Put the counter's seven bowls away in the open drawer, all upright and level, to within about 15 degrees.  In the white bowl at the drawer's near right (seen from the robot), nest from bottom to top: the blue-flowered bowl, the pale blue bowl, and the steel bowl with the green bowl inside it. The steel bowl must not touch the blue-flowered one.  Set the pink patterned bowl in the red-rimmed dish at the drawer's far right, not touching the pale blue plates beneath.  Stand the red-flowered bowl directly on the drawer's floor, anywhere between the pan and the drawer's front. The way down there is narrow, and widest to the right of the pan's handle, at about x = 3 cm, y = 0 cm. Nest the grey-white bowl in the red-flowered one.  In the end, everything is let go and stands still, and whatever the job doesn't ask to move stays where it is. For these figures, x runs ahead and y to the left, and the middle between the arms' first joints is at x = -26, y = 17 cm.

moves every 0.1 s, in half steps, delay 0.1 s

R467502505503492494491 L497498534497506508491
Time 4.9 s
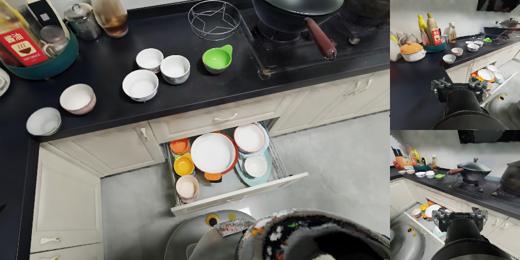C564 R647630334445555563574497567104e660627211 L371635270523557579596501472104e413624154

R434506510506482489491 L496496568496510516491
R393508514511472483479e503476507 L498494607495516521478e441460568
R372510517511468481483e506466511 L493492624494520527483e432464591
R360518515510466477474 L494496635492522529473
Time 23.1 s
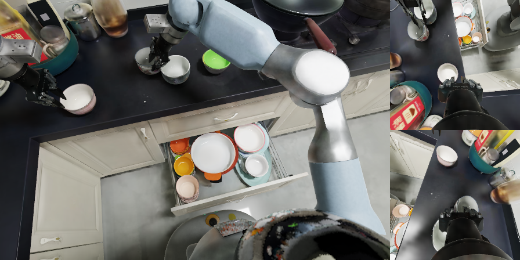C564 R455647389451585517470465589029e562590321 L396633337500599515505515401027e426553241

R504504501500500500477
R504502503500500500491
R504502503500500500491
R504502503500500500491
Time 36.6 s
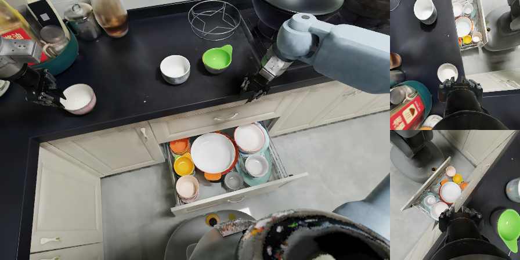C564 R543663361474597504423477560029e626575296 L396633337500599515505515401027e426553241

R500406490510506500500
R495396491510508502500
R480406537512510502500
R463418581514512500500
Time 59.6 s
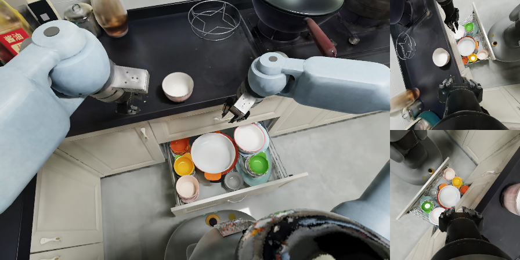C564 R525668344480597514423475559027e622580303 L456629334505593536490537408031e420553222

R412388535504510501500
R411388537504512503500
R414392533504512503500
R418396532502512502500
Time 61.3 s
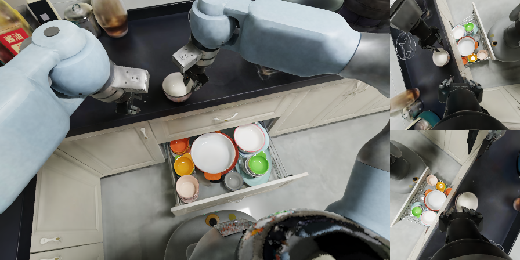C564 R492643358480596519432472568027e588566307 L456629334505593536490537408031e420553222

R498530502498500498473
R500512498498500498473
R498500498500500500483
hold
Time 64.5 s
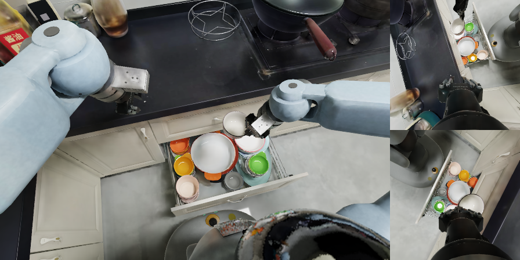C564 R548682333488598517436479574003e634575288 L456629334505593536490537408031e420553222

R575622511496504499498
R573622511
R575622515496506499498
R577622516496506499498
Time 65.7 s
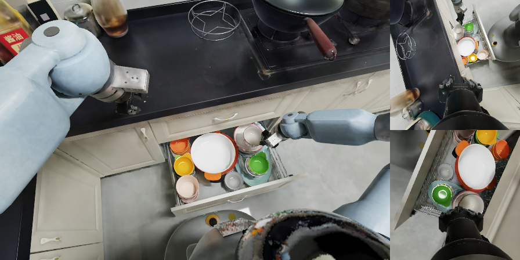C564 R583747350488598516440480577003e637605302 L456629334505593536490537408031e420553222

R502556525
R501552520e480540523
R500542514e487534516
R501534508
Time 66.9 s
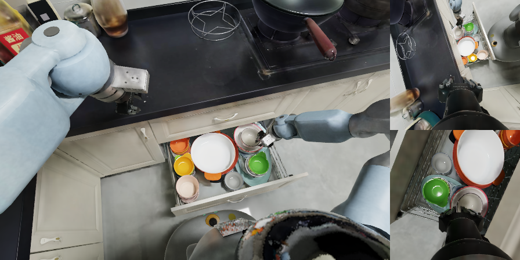C564 R583761356489598516440481577018e630614309 L456629334505593536490537408031e420553222

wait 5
R505472495
R507444491
R509420483502494500500
R506408473502488502500
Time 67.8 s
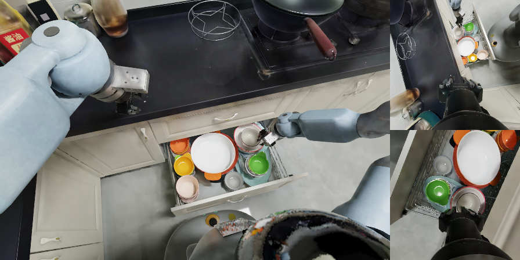C564 R584753355489598516439480577018e634610305 L456629334505593536490537408031e420553222

R503404456501474506506
R502406446503462507506
R501410439503460507509e579500391
R499412443503460509506e579528382
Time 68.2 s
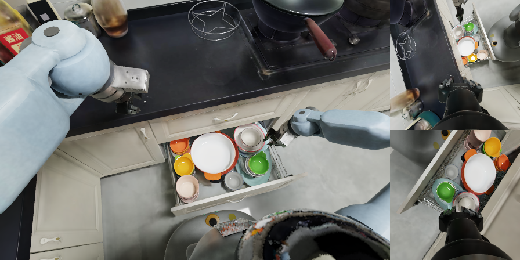C564 R586734346483597515424478562024e647602289 L456629334505593536490537408031e420553222

R496428457503470509506
R497444469503478505500
R496470483502488502500
R495490495
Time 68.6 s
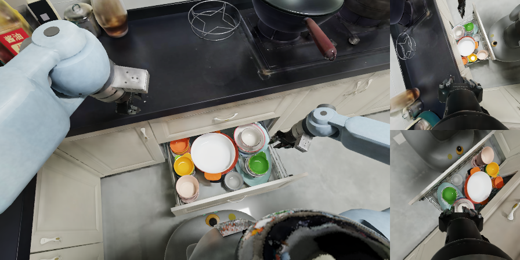C564 R587721338477597512414474545030e658608271 L456629334505593536490537408031e420553222

hold
hold
hold
hold
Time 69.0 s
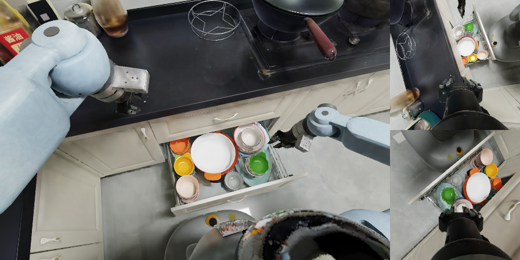C564 R586721338476596512414473544030e658609270 L456629334505593536490537408031e420553222

hold
hold
hold
hold
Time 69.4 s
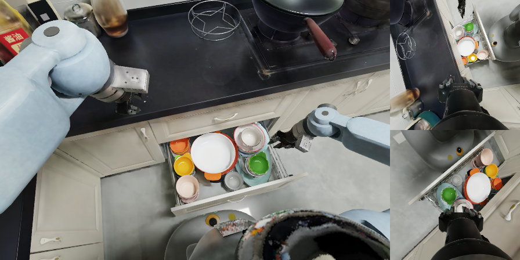C564 R586721338476596512414473544030e658609270 L456629334505593536490537408031e420553222

hold
hold
hold
hold
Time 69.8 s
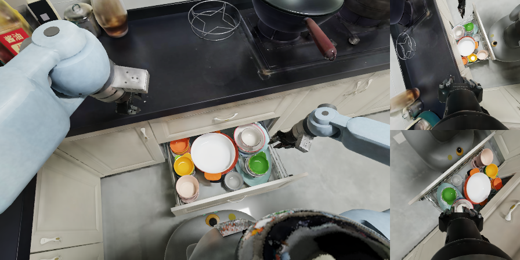C564 R586721338476596512414473544030e658609270 L456629334505593536490537408031e420553222

done
